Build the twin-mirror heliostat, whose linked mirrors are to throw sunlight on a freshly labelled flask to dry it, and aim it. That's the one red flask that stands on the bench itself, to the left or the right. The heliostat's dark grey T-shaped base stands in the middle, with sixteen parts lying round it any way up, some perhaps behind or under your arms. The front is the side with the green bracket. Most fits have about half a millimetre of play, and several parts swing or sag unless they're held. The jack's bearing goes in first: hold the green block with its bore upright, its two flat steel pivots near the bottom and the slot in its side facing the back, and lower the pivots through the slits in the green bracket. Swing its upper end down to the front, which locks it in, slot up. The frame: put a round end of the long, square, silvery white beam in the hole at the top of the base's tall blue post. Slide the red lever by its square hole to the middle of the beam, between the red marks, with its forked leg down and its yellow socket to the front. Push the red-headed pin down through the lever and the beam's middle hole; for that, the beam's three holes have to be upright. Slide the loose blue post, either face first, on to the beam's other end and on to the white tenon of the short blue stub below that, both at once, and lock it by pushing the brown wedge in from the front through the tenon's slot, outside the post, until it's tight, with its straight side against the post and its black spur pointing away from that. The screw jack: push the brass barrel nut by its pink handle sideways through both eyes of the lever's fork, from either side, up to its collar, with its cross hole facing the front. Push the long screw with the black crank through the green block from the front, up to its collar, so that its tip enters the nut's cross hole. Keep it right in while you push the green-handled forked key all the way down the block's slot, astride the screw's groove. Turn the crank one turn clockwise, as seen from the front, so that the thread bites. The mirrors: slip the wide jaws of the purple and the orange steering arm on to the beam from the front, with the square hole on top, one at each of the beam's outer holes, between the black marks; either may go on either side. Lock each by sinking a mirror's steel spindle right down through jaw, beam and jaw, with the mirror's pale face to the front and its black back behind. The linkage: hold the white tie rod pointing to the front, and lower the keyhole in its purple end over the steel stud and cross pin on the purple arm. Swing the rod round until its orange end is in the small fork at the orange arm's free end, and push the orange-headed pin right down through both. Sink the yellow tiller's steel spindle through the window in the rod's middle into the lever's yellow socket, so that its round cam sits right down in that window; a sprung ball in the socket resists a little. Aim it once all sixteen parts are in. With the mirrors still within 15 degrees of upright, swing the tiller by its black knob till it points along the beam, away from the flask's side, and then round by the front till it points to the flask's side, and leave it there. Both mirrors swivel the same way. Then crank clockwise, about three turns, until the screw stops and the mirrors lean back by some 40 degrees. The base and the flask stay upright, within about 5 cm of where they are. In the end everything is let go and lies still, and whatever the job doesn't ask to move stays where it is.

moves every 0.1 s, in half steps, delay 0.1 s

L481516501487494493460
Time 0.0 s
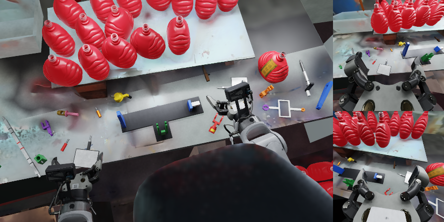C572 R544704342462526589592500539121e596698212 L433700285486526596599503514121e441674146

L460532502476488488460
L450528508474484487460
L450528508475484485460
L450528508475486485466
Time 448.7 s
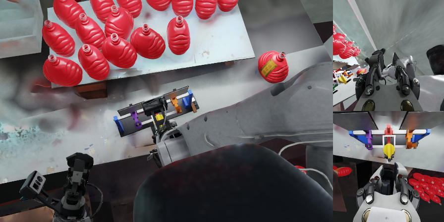C572 R496707305484588545593499536028e556590285 L449651274523442578513422439018e394645172

L497496497
hold
hold
hold
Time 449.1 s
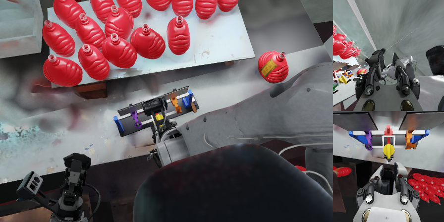C572 R496707306484588545593499536028e555589284 L448650273523442578513422439018e393643173

hold
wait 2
R498512506
R497522512
R497522512
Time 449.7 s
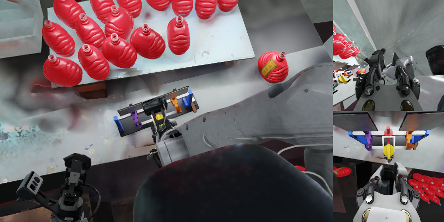C572 R496708306484588545593499535028e555589284 L448650273524442578512422438018e393643173

R496518509
R496516507499498502500
R497516505
R498516506
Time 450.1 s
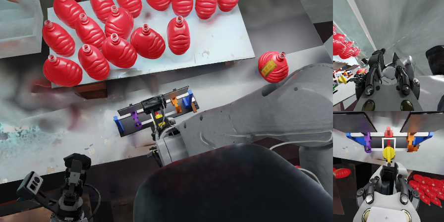C572 R495711308483587545593500536028e553592285 L448650273524442578512422438018e393643173

R498516508
R498516506
R499510504
R498506501500500500472
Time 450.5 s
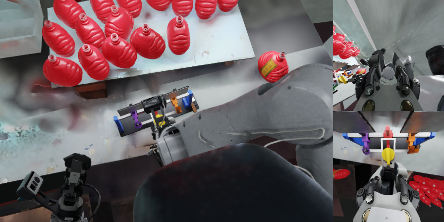C572 R495714310483588545593500536028e553594286 L448650273524442578512422438018e393643173

R498502499500500500472
R498502499500500500484
R498502499500500500490
R500502500500500500490
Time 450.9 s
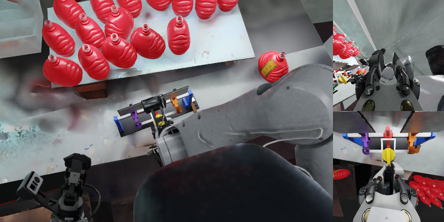C572 R495714310483588545593500536010e552594286 L448650273524442578512422438018e393643173

R500500500500500500490
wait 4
R481502495
R461502492
R449502497
R451502506
R472502505
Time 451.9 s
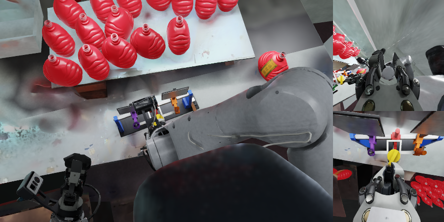C572 R488714309483588545593500536010e548596286 L448650273524442578512422438018e393643173

R479502511
R477502515e494516507
R475502516e494518507
R485502509
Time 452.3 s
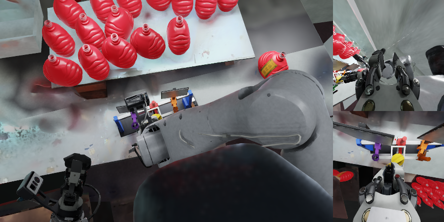C572 R483714312483587545593500536010e546599286 L448650273524442578512422438018e393643173

R492502508
R493502511
R493502513
R493502513
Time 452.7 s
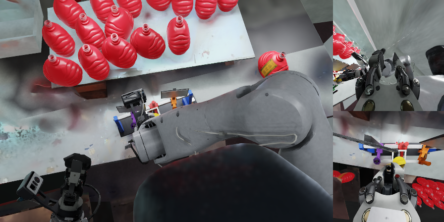C572 R480714314482587545593500536010e545600286 L448650273524442578512422438018e393643173

R493502513
R493502511
R496502507
hold
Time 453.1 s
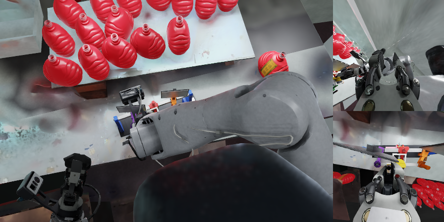C572 R479714316483587545593500536010e544601286 L448650273524442578512422438018e393643173

hold
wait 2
R511502482
R521500466500502500490
R531500461
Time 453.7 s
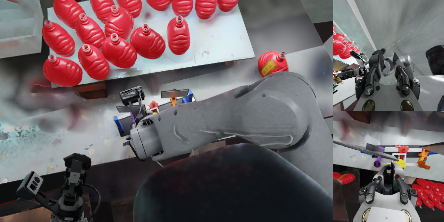C572 R480714315483587546593500536010e544600286 L448650273524442578512422438018e393643173

R538500467
R543500478
R547498486
R550498497
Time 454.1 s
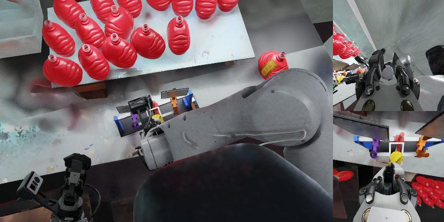C572 R487714309483587546593500536010e548598287 L448650273524442578512422438018e393643173

R552500506
R549500517
R547498525
R542498536
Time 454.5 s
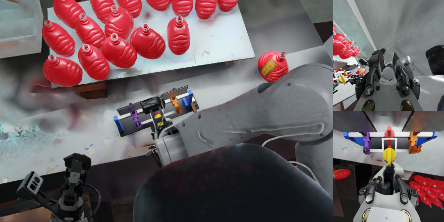C572 R495714310482588545593500536010e554596288 L448650273524442578512422438018e393643173

R534498542
R519498530
R511498528
R507498529
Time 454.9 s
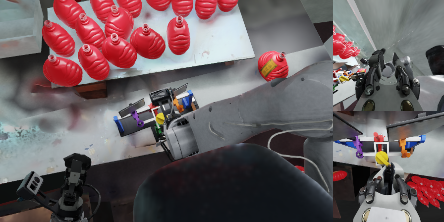C572 R501714316483588545593499536010e558595289 L448650273524442578512422438018e393643173

R506498533
R503498519
R500498515
R498498516
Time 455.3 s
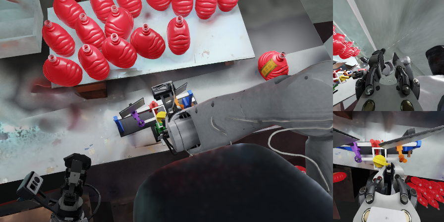C572 R502714320483588545593499536010e559595289 L448650273524442578512422438018e393643173

R497498518
R497500518
R495500517
R496500515
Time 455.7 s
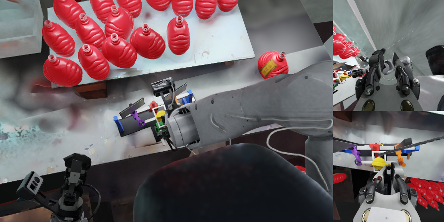C572 R502714323483588545594499535010e559595289 L448650273524442578512422438018e393643173

R497500510
R499498504e507504504
Re507504504
hold
